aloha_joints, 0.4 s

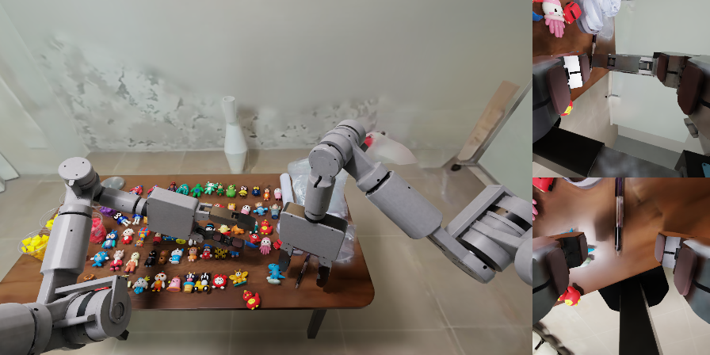R joints -38 90 43 -81 40 115 77, 432 -107 54, 0 0 -100, -44 -90 0, 101. L joints -119 -98 79 -79 -63 110 -13, 490 62 169, -11 -94 -32, -3 -32 95, 102. Torso joints 314. Base. Camera 60 1 801, 73 0 -68, 0 -100 -1
[-2.075, -1.715, 1.373, -1.384, -1.102, 1.923, -0.232, 1.00, -0.655, 1.565, 0.756, -1.408, 0.697, 2.014, 1.342, 1.00, 0.314, 0.000, 0.000, 0.000]

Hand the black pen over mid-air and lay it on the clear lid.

[-2.075, -1.715, 1.373, -1.384, -1.102, 1.923, -0.232, 1.00, -0.659, 1.566, 0.756, -1.394, 0.694, 2.008, 1.341, 0.42, 0.314, 0.000, 0.000, 0.000]
